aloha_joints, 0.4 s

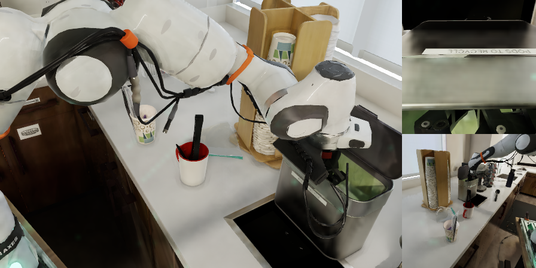R joints -39 39 5 -88 2 139 -19, 629 -422 130, 21 -5 -98, 31 95 2, 24. Camera -33 -613 749, 59 53 -61, 68 -73 1
[-0.686, 0.687, 0.095, -1.531, 0.042, 2.429, -0.334, 0.28]

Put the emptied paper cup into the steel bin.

[-0.675, 0.696, 0.085, -1.526, 0.021, 2.451, -0.328, 0.31]
